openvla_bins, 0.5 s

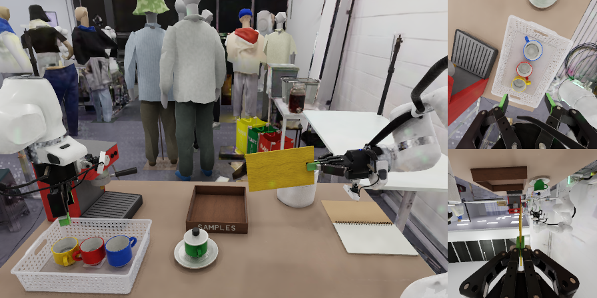R 264 51 866, -99 10 6, -2 36 -93, 4. L -395 166 719, 1 91 42, 37 39 -84, 82. Camera 624, 1 -92 -40

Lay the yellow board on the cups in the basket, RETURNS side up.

78 118 128 179 124 120 0 110 122 122 129 112 119 254
